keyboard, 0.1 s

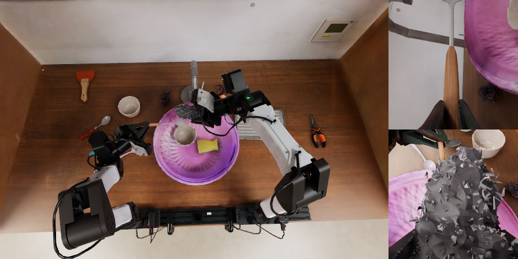R 13 676 319, -78 62 8, 10 -1 100, 59. L -175 751 303, 68 15 71, 7 96 -27, 12. Camera 915, 1 93 36, 100 -1 0

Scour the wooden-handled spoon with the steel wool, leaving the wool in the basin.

R> x10 L> a7 r2 w3 q1 x12
